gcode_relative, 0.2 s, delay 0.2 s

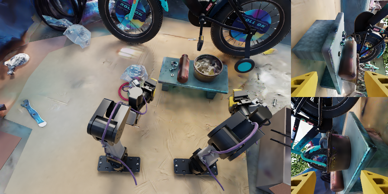R 310 -365 168, 99 11 -11, -10 -12 -99, 53. L 376 22 138, 85 -50 -17, 15 -8 98, 57. Camera -157 36 890, 52 3 -85, 4 -100 -1

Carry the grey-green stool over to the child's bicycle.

T1 G91 G1 X0.0 Y0.0 Z0.0 A0.2 B0.2 C0.0 S54.2
T2 G91 G1 X-0.8 Y-0.1 Z-1.6 A0.1 B0.4 C-0.2 S57.6
